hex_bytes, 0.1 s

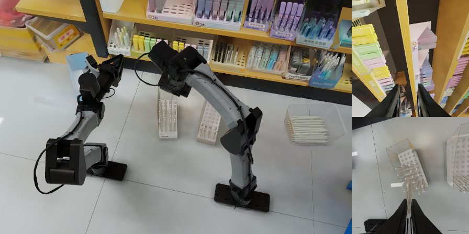R -5 805 626, -7 92 39, 92 21 -33, 7. L -206 810 769, 46 -12 88, 5 -99 -16, 23. Camera 1100, 0 84 54, 100 0 0

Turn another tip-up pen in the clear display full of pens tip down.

8008008008068007F8FFF800800800800800800C26
